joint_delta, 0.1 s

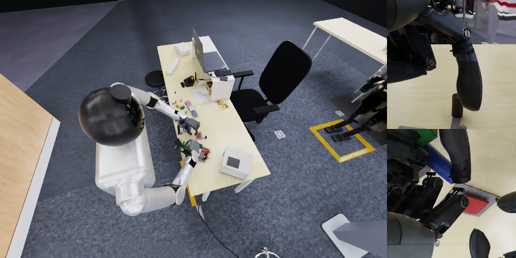R joints -29 2 58 -58 31 15 -15, 301 62 50, -39 47 -79, 65 75 12, 12, tips 22 91 50, 6 134 127, -22 87 78, -43 102 82, -63 120 75. L joints -36 24 -67 -59 -22 17 -32, 388 125 72, 7 -58 -81, -67 57 -47, 30, tips 20 -59 62, 15 -137 137, -18 -101 59, -38 -117 63, -56 -130 67. Camera 177 -462 1081, 19 52 -83, 94 -34 0

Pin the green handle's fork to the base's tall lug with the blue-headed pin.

R502497512486520492518488t500499501 L499532500462497483533508t500500501
